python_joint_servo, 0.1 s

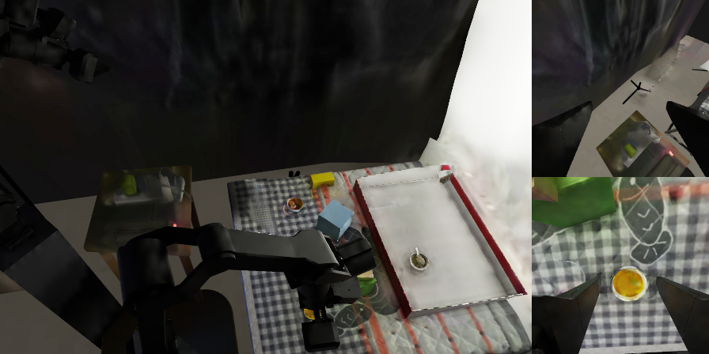R joints -33 101 61 -44 1 15, 268 -427 21, 7 -7 -99, -74 -67 0, 65. L joints 0 69 75 -45 -1 -1, 350 253 292, 77 2 -63, 2 -100 0, 86. Camera -3 -510 769, 51 38 -77, 60 -80 0
right.servo_j([-0.572, 1.766, 1.066, -0.769, 0.023, 0.259])
right.gripper.move(0.065)
left.servo_j([0.002, 1.212, 1.307, -0.783, -0.017, -0.010])
left.gripper.move(0.086)

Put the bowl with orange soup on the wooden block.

right.servo_j([-0.570, 1.776, 1.070, -0.770, 0.026, 0.252])
right.gripper.move(0.026)
